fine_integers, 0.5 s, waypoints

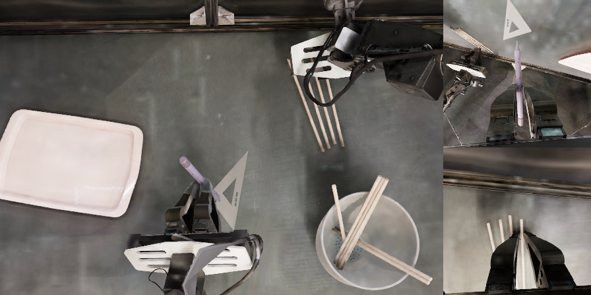R 344 -186 13, 36 5 -93, 13 -99 0, 3. L 119 13 107, 86 -14 -50, -2 95 -30, 8. Camera -7 -13 703, 29 0 -96, -1 -100 0
34365,-18583,1321,-30553,-2008,-5695,337,11947,1317,10662,-2047,20948,-3100,832

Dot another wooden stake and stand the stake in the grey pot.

33630,-18145,3304,-30621,-1849,-5605,0,11949,1325,10647,-2036,20948,-3087,0
